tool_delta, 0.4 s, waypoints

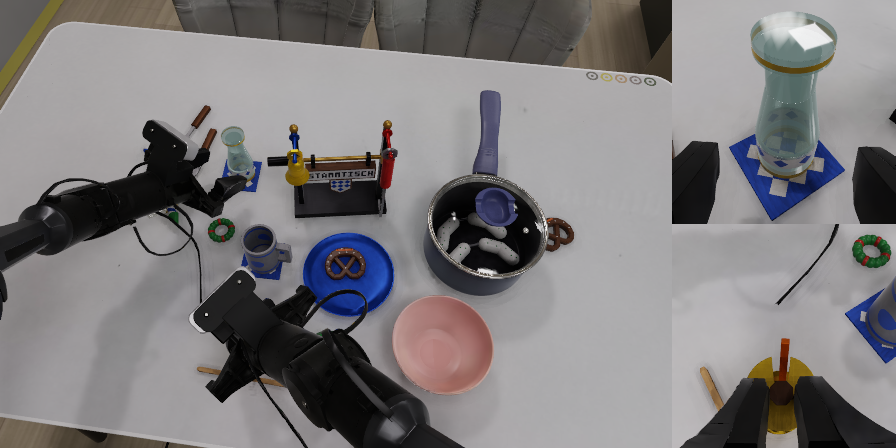R -116 605 195, -50 75 43, 64 -1 76, 11. L -185 644 466, 56 51 65, 76 0 -66, 65. Camera 698, 0 87 50, 100 0 0

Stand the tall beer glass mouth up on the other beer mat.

R499500498500500501489 L500500499500500500501
